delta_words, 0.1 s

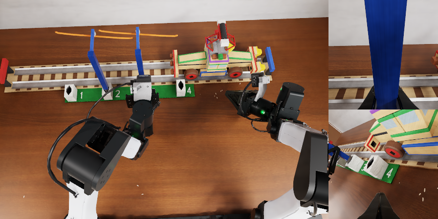R 206 794 373, -76 32 57, 62 62 47, 0. L -74 794 427, -6 13 99, 100 0 6, 16. Camera 899, 0 93 37, 100 0 0

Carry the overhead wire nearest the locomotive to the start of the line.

R right 0 tipaway 0 L right 2 up 32 away 2 tipaway 5 tipright 1 close 16
